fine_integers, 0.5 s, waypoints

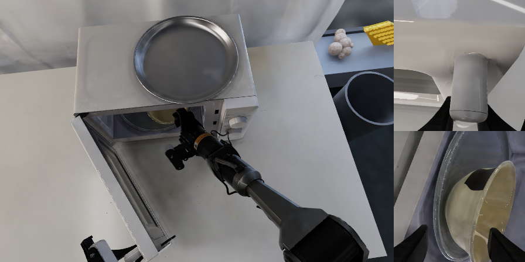R 474 -8 106, 70 40 -59, 51 30 81, 54. L 146 113 183, 37 -61 -70, -85 -53 0, 20. Camera 200 -29 785, 34 -3 -94, -10 -100 0
47415,-849,10566,12309,21293,10752,5385,14622,11307,18252,22706,-12551,9466,1973

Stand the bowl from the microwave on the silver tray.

47551,-489,10571,12286,21341,10814,0,14623,11299,18254,22707,-12549,9465,1448
